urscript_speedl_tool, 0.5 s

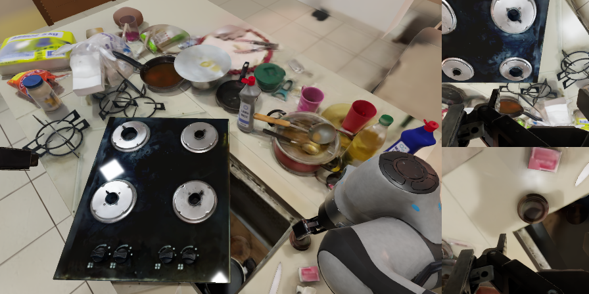R 245 622 151, 0 100 2, -97 0 -24, 88. L -368 369 210, 4 89 46, -100 2 4, 88. Camera 764, 0 84 54, 100 0 0

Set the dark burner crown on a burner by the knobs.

speedl(in_tool([-0.001, -0.001, 0.115, 0.00, 0.00, 0.00]), a=5) # right
rq_move(0) # right
speedl(in_tool([0.000, 0.000, 0.000, 0.00, 0.00, 0.00]), a=5) # left
rq_move(0) # left
